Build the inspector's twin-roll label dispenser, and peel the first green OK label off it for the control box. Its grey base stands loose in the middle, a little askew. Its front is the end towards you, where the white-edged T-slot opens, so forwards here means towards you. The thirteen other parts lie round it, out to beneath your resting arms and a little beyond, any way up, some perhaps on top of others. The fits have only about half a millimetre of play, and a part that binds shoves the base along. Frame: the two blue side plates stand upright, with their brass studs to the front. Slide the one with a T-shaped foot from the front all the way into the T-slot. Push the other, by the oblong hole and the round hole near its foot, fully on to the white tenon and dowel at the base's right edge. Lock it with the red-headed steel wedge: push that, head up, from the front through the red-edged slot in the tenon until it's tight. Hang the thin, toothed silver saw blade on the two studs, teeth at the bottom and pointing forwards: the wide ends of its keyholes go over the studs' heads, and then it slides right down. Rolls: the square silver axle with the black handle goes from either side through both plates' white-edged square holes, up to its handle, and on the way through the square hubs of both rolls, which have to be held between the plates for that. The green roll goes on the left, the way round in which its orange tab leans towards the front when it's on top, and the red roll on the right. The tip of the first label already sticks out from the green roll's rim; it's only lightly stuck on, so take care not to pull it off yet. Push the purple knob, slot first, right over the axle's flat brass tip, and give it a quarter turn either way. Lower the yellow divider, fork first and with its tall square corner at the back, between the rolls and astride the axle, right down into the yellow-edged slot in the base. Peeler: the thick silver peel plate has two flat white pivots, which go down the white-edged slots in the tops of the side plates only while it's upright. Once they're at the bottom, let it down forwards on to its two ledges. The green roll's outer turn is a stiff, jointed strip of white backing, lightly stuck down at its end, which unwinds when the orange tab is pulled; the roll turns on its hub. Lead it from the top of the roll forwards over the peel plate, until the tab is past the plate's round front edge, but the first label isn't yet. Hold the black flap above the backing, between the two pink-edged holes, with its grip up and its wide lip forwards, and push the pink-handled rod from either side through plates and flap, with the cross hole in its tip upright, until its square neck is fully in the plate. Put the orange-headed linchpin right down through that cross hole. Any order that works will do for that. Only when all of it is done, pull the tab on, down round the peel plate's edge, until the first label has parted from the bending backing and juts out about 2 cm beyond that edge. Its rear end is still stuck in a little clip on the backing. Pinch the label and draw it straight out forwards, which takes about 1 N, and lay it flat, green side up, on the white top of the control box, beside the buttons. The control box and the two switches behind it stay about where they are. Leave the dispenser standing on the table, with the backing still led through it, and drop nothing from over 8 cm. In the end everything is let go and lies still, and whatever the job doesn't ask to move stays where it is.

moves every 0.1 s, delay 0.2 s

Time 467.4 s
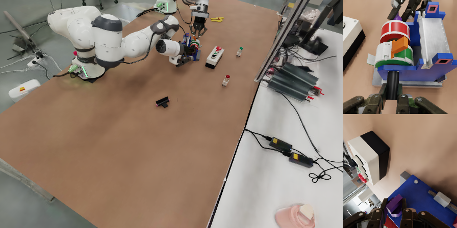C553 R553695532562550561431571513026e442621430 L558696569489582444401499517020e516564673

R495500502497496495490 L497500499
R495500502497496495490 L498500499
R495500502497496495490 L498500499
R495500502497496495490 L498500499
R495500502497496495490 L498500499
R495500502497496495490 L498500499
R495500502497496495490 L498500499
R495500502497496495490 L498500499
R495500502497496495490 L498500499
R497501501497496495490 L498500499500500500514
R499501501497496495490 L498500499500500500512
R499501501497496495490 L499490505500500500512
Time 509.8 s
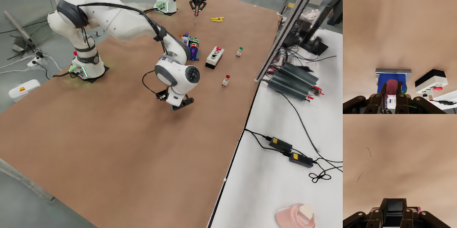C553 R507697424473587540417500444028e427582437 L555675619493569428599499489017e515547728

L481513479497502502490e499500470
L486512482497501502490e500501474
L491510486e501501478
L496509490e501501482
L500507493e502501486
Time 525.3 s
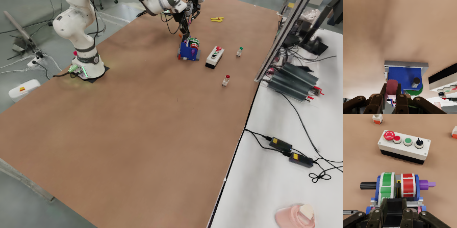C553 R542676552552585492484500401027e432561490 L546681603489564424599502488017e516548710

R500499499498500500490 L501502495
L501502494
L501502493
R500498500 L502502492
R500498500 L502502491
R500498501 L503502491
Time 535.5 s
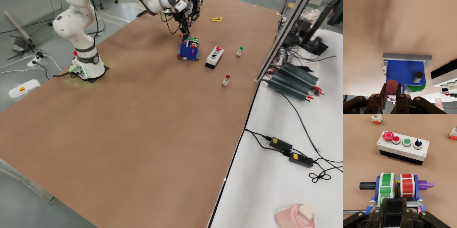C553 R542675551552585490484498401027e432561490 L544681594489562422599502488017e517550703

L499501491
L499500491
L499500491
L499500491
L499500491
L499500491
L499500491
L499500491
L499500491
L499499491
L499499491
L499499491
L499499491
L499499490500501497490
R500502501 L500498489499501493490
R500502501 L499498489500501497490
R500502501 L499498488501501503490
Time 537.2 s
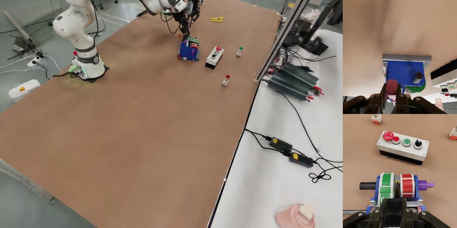C553 R542675551552585490484498401028e432561490 L545682593491563423599499487017e517550702

R500502501 L498498488501501508490
R500502501 L498498487502501511490
R500502502 L498498487500501506490
R500502502 L499497486498502500490
R500502502 L499497485497502496490
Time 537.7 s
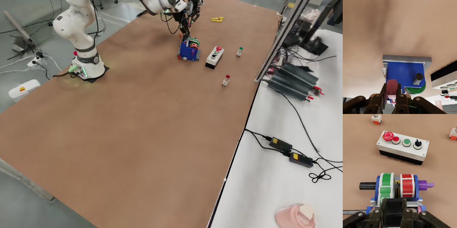C553 R542675551552585490484498401028e432561490 L544682594489564424599503488017e517550702

R500502502 L499497485497502492490
R500502502 L498496484498501497490
R500502502 L497496484499501503490
R501502499 L499498488501500508490
R502502499 L499499493502500511490
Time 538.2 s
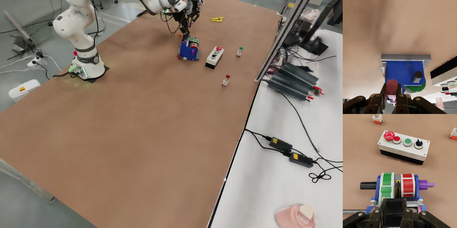C553 R541675552552585490485498401028e432561490 L544682591491563423599498486017e517550701

R501501499 L500498494501501506490
R501501499 L501499495499501500490
R501501500 L501499495
L501499495
L501498495
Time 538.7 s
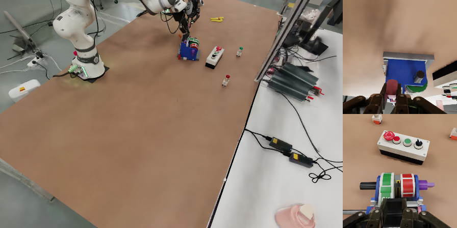C553 R541675552552585490485498401028e432561490 L544682590489563423599502487017e517551700

L501498495
L500498495
L500498496
L500498497
L500498497
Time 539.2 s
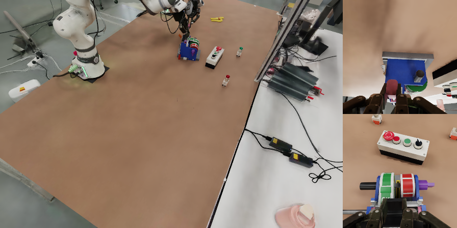C553 R541675552552585490484498401028e432561490 L544682589489563423599501487017e517551699

L500498497
L500498497
L500498497
L500498497
L500498497
L500498497
L500498498
L500498498
L500498498
L499498497499500498490
L498498496499499495490
L497498494499499498490
L497498493500499502490
L497498492501500505490
L496498491502500508490
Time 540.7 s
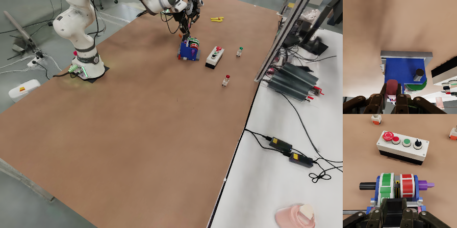C553 R542675551552585490484498401028e432561490 L544682588490562422599499487017e517551699

R500501502 L496498490501500504490
R500501502 L496498488500501500490
R500501502 L496498486499501496490
R500501502 L496498484499501494490
R500501502 L495498482500500497490
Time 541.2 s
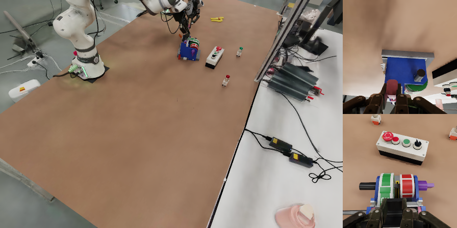C553 R542675551552585490484498401028e432561490 L544682587490562423599501487017e517551698

R499501502 L495498481501500502490
R499501502 L495498482501500505490
R499501503 L495498484502500508490
R499501503 L496499488502501504490
R499500503 L496499490501501499490
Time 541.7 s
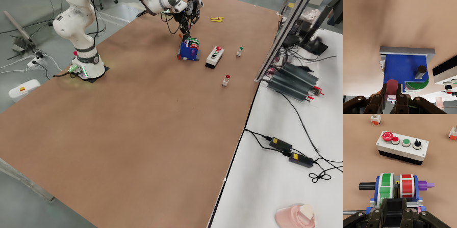C553 R542675551552585490484498401027e432561490 L543681582489562422599503488017e517552695

R499500503 L497499492500501495490
R499500503 L496499491500501493490
R499500503 L496499490501500497490
R499500503 L495499488502500501490
R499500503 L495499487502500505490
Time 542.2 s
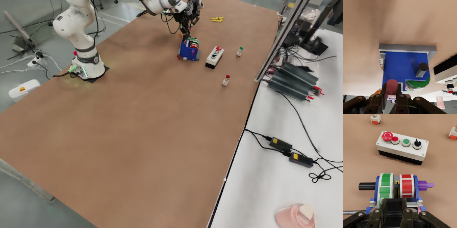C553 R542675551552585490483498401027e432561490 L543681580491562422599499487017e518553693

R499500503 L495499487502501507490
R499500503 L496499490502501503490
R499500503 L497499494501501499490
R499499503 L498500498
R499499503
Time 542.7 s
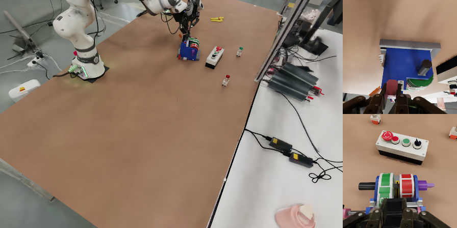C553 R542676551552585490483498401028e433561490 L542681576488562422599503488017e518554691

R499499503 L498499501
R499499503 L498499502
R499499502 L499499503
R499499502 L499499503
R499499502 L499499503
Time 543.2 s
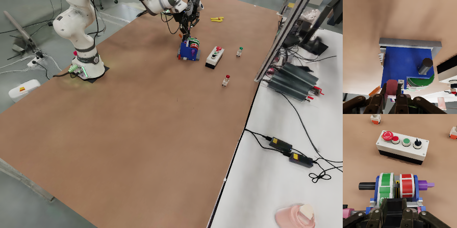C553 R542676551552585490483498401028e433561490 L542681575488562422599503487017e518554690

R499499502 L499499503
R499499502 L499499503
R499499502 L499499503
R499499502 L499499503
L499499503
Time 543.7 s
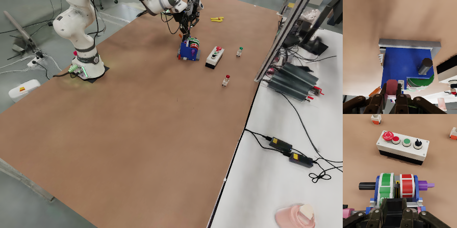C553 R542676552552585490484498401027e433561490 L542681575489563423599501487017e518554690

L499499503
L500499503
L500499503
L500499501500500498490
L501499500499500497490
L501499498499500499490
L500499497500500501490
L500499495500500503490
L500499494500500505490
L500499493500500503490
L500499492500500501490
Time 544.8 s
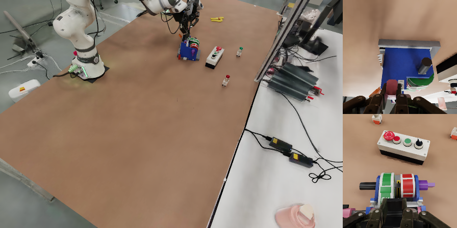C553 R542676552552585490484498401027e433561490 L542681575490563423599500487017e517554690

L500499490499501499490
L500499489499501498490
L500499488499500500490
L500499488500500502490
L500499487
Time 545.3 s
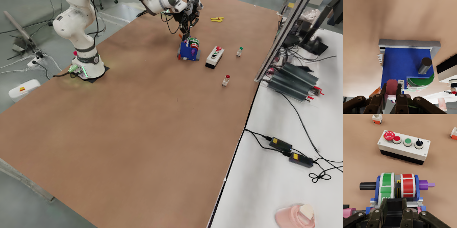C553 R542676552552585490484498401027e433561490 L541681575490563423599500487017e517554690

L499500486
L499500486
L500500486
L500500486
L499500486
L500500487
L500500490
L501499494
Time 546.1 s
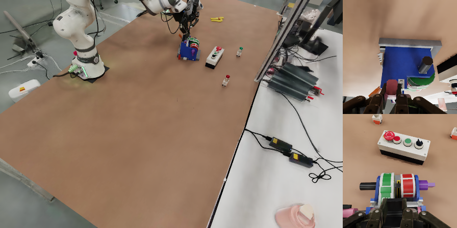C553 R542676552552585490485498401028e433561490 L541681573489563423599501487017e517555689

L502499499
L502499502
L502500503
L502500503
L502500503
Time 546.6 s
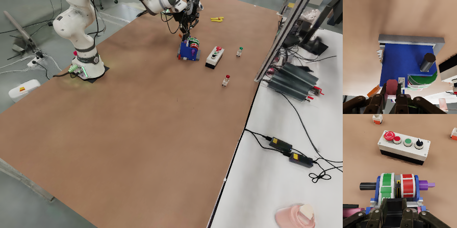C553 R542675552552585490485498401027e433561490 L541681571489563423599502487017e518556688

L502500503
L502500503
L502500503
L502500503
L502500503
L502500502499499498490
L501500502499499497490
L501500501499499498490
L501500500499499500490
L501500499500499502490
L500500498500499503490
L500500497500499502490
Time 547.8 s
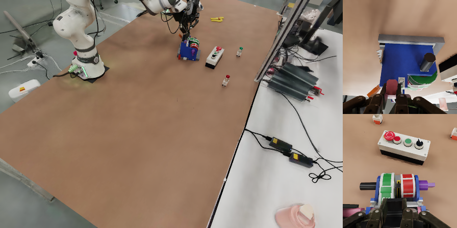C553 R542675552552585490485498401028e433561490 L541681571489563423599502487017e518556688

L500500496499499499490
L500500495499499497490
L500500494499499496490
L500500493499499498490
L499500492500499500490
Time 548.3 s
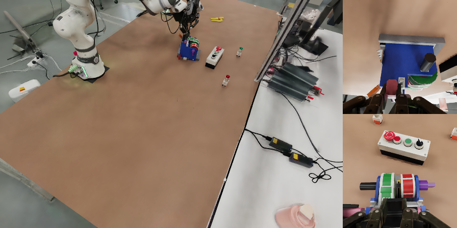C553 R542675552552585490485498401028e433561490 L541681571488563423599502486017e518556688

L499500491500499502490
L499500490500499503490
L499500490500499501490
L499500489500499499490
L499500489
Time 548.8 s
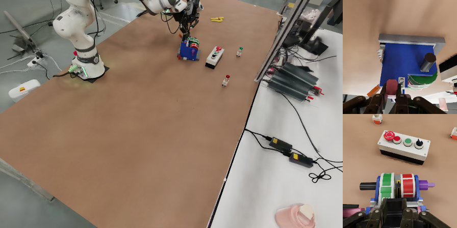C553 R542675552552585490484498401028e433561490 L541681571488563423599503487017e518556687

L499500489
L499500489
L499500490
L499500491
L499500493
L499500495
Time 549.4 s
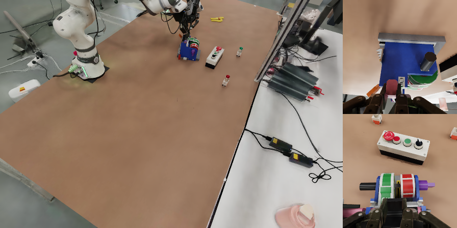C553 R542675552552585490484498401028e433561490 L541681569488563423599502487017e518556687

L500500497
hold
hold
hold
R499500501499500497490
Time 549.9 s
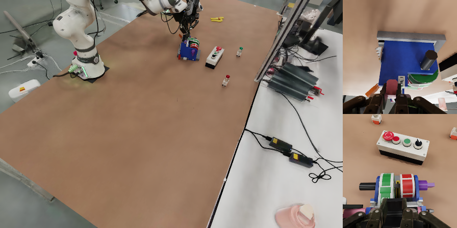C553 R542676551552585490484498401028e432561490 L540681568490563423599501488017e518557686

R498500501498500494490 L500500498
R497499502498500490490 L500499498
R497499502497500486490 L500499498
R496499502496500483490 L500499497
R495499502496500481490 L500499497
